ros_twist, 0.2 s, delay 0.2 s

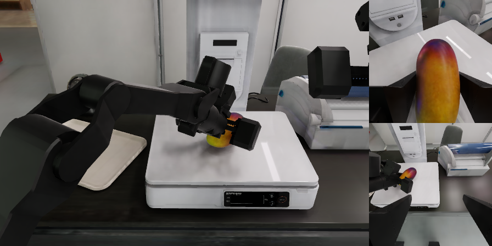R 350 -248 321, 76 2 -65, 0 -100 -2, 86. L 546 -95 123, 65 -41 -64, -54 -84 -1, 54. Camera -49 -2 506, 85 1 -52, 1 -100 0

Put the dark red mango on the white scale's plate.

right_twist: {linear: {x: 0.000, y: 0.000, z: 0.000}, angular: {x: 0.00, y: 0.00, z: 0.00}}
right_gripper: {position: 0.086}
left_twist: {linear: {x: -0.002, y: -0.001, z: -0.004}, angular: {x: 0.00, y: 0.00, z: 0.00}}
left_gripper: {position: 0.086}
